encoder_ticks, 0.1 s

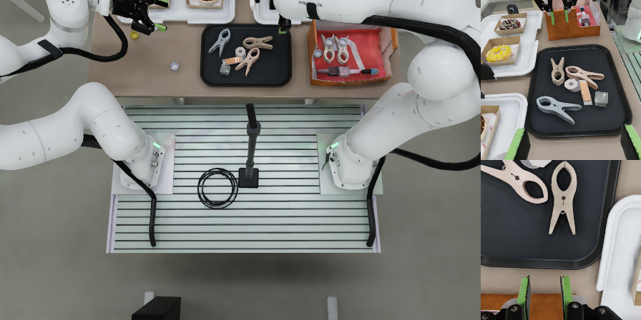R joints 49 -13 -12 -134 -2 121 -53, 370 -124 147, -4 0 -100, 100 3 -4, 33. L joints -54 -58 59 -157 -21 127 96, 352 251 216, -2 -90 -44, -100 2 0, 88. Camera -315 8 1108, 22 1 -98, 1 -100 -1
2609,1897,1911,520,2028,3427,1447,33,1429,1387,2719,257,1813,3498,3143,88

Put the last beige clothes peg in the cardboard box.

2618,1949,1920,543,2036,3466,1465,33,1429,1387,2719,257,1813,3498,3143,88
